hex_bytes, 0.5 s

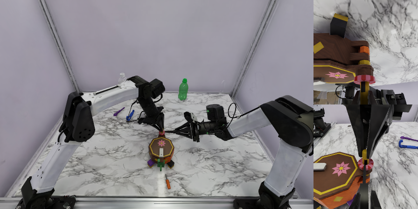R 108 550 461, -96 26 4, 5 1 100, 9. L 27 535 469, 44 87 -20, 42 -1 91, 11. Camera 659, 1 64 77, 100 -1 0

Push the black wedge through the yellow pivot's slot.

7FC7FD82F7F68277F8FFF8017EC80F8107E77E7F8A
